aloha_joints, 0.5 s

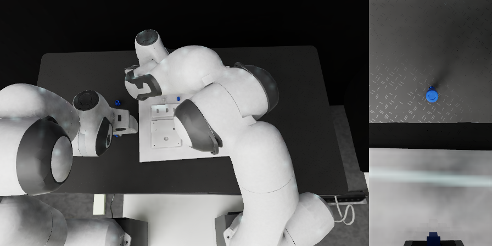R joints 27 42 2 -103 -2 145 72, 570 63 53, 0 1 -100, 6 -100 -1, 8. L joints -3 8 -2 -162 0 170 39, 355 222 73, -1 0 -100, 3 -100 0, 34. Camera 15 -39 1057, 35 0 -94, -4 -100 -1
[-0.046, 0.147, -0.033, -2.834, 0.003, 2.974, 0.678, 0.43, 0.463, 0.736, 0.038, -1.795, -0.039, 2.534, 1.251, 0.10]

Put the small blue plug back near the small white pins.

[-0.048, 0.146, -0.031, -2.827, 0.005, 2.968, 0.675, 0.43, 0.462, 0.740, 0.039, -1.792, -0.042, 2.530, 1.253, 0.00]
